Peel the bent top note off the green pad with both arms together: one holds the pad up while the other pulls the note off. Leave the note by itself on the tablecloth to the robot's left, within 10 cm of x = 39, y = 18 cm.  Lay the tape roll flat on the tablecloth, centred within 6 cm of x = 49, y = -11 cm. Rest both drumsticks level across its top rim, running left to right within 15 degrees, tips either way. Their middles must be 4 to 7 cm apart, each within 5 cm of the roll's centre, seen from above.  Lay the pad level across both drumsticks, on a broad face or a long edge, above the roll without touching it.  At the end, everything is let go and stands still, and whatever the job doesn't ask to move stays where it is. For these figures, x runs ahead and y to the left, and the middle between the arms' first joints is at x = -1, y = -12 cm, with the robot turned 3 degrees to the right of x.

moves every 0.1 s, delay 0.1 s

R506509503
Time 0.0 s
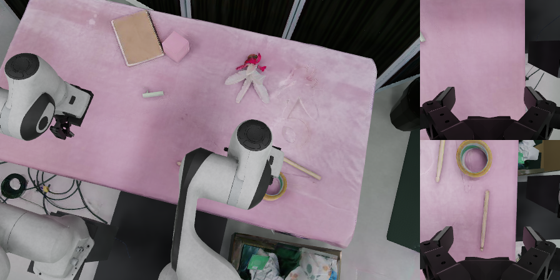C575 R522771297498600498472497404085e493683186 L406769332501600498471499404085e372684220

R513518505
R520526508
R521527509
R519525510501499499500
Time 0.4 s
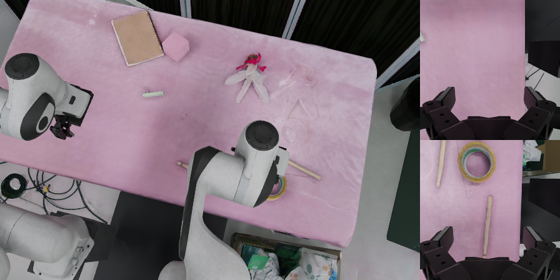C575 R529779300498600498472497404085e495681192 L406769332501600498471499404085e372684220

R519526509
R519526508
R520526508
R520526510501499499500
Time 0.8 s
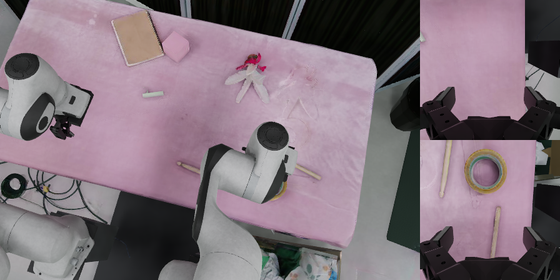C575 R537791303498600498472498404085e499678203 L406769332501600498471499404085e372684220

R520525510
R520525509
R519524508
R512515506
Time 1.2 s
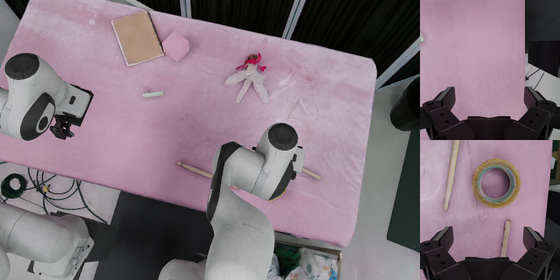C575 R543800306499600499473499404085e503676213 L406769332501600498471499404085e372684220

R510512505
R510511505501499499500
R511514505
R509513504
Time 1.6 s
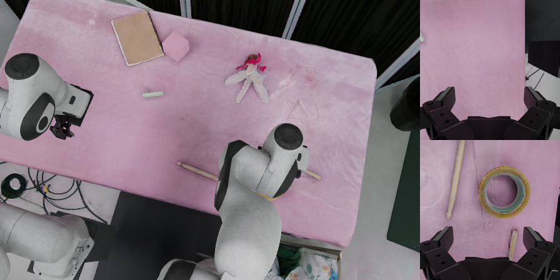C575 R548807308499600500473500404085e506676220 L406769332501600498471499404085e372684220

R505505503
R505504503
R504505503
R505507503
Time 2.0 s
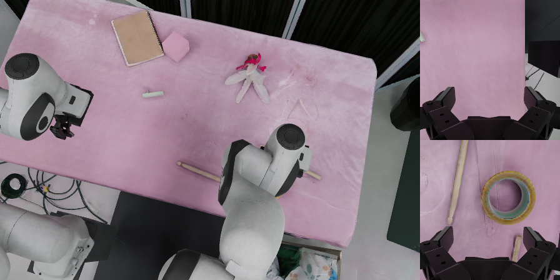C575 R550809309500600500473500404085e508676224 L406769332501600498471499404085e372684220

R505507503
R505506503
R504505503
R502503502
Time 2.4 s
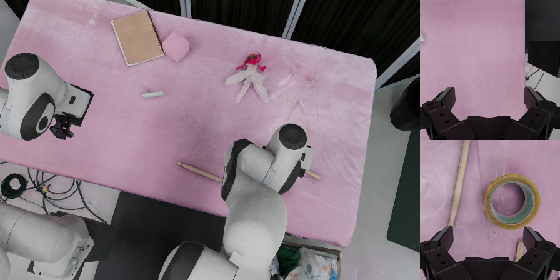C575 R552811310500600500473500404085e509677227 L406769332501600498471499404085e372684220

hold
hold
hold
R505509500500499500460
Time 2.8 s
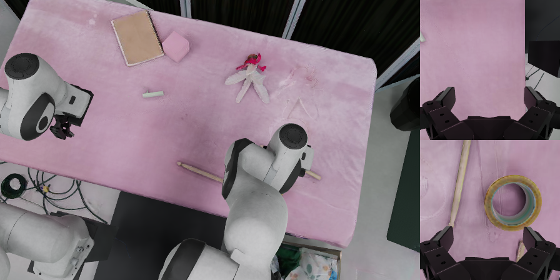C575 R552811310500600500473500404085e510677229 L406769332501600498471499404085e372684220

R508517498500499500460
R511525498500500500461
R511526499500500500470
R507527500500500500479
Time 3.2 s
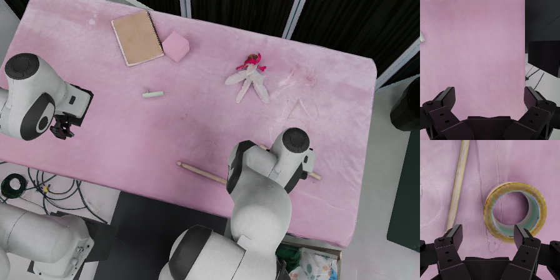C575 R556820309500600499474499403054e512679236 L406769332501600498471499404085e372684220

R505528500500500500488
R502524501
R500519501
R499514502
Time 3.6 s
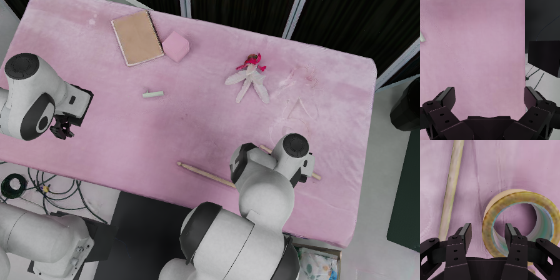C575 R557830309500600499474499404042e516682245 L406769332501600498471499404085e372684220

R500512501
R501507501501500500460
R500502501501500500460
R499500501500500500461
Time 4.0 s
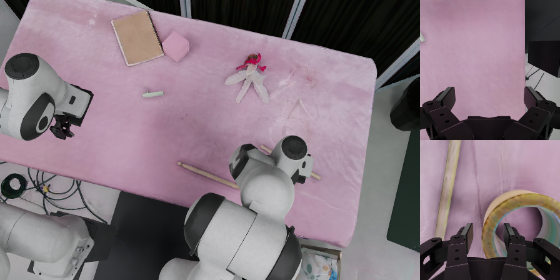C575 R557834309500600500474500404030e517683248 L406769332501600498471499404085e372684220

R499500500500500500470
R499500500500500500479
R499500500500500500485
R499492501500500500485
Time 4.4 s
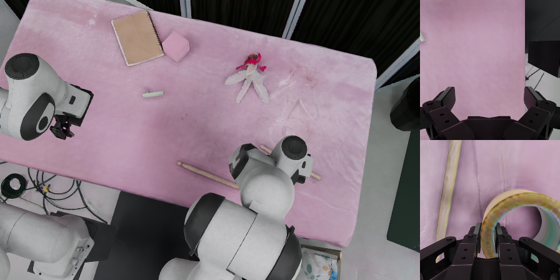C575 R557834309500600500474500404015e517683247 L406769332501600498471499404085e372684220

R498484501500500500485
R494477502
R491476502
R494487502
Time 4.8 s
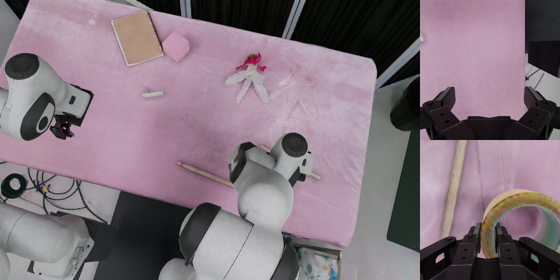C575 R556827310500600500474500404015e515681243 L406769332501600498471499404085e372684220

R499496500
R502501499
hold
hold
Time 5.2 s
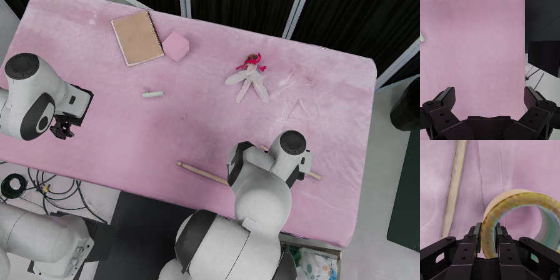C575 R555825310500600500474500404015e513680241 L406769332501600498471499404085e372684220

R491500507
R481500513
R472500518
R473501519
R475501518
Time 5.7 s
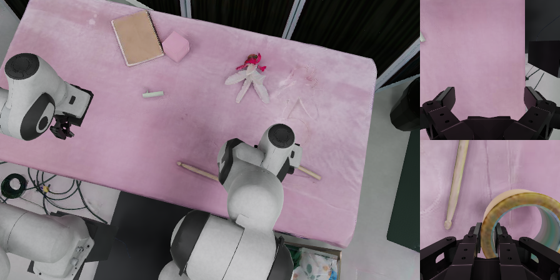C575 R545825316500600500474500403015e512680242 L406769332501600498471499404085e372684220

R474501519
R472500519
R473500519
R473500518
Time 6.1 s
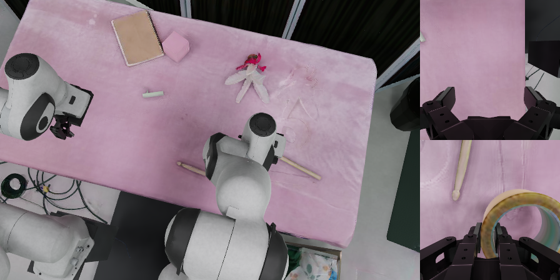C575 R534825323500600500474500403015e510681245 L406769332501600498471499404085e372684220

R473501518
R473500519
R473500519
R474500519
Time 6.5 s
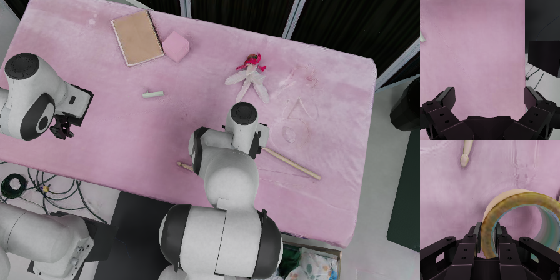C575 R522825331500600500474500403015e507682249 L406769332501600498471499404085e372684220

R473501518
R473501519
R473500519
R473500519
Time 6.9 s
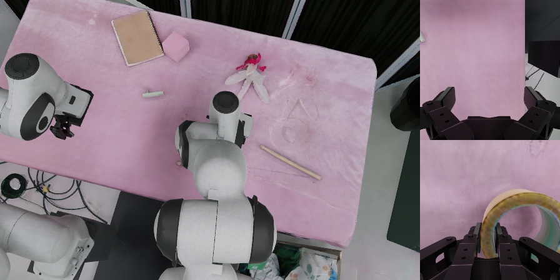C575 R509825340500600500474500403015e504684254 L406769332501600498471499404085e372684220

R473500519
R473501519
R473501519
R473500519
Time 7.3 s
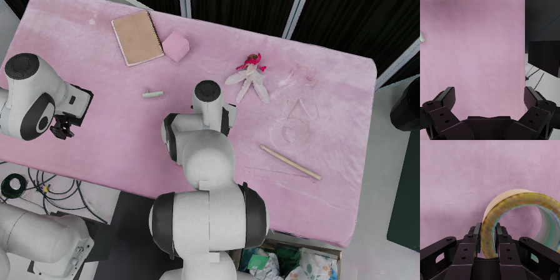C575 R497825347500600500474500403015e502687259 L406769332501600498471499404085e372684220

R473500519
R473500519
R473501519
R473501519
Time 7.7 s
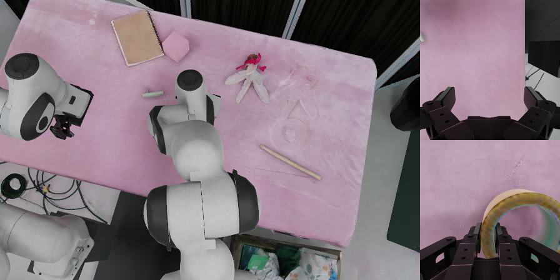C575 R487825354500600500474500403015e499689263 L406769332501600498471499404085e372684220

R473500519
R476501517
R480503514
R484504511
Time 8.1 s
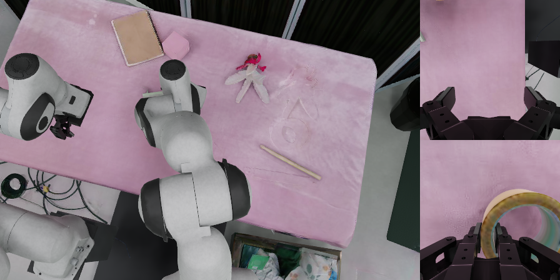C575 R474826362500600500474500404015e495693268 L406769332501600498471499404085e372684220

R492502506
R497505503
R499509502
R498511503
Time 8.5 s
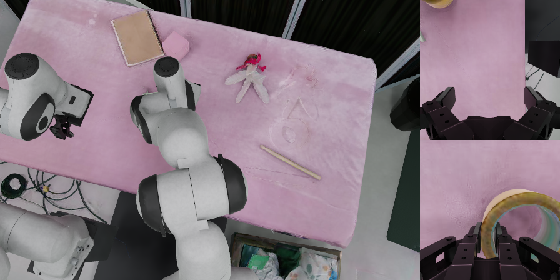C575 R472828363500600500474499404015e494696271 L406769332501600498471499404085e372684220

R497509503
R498506502
R498505502
R499506502
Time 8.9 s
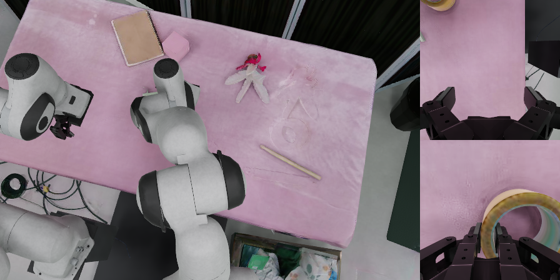C575 R471832364500600500474500404015e494698273 L406769332501600498471499404085e372684220

R500506501
R500505501
R500503501
hold
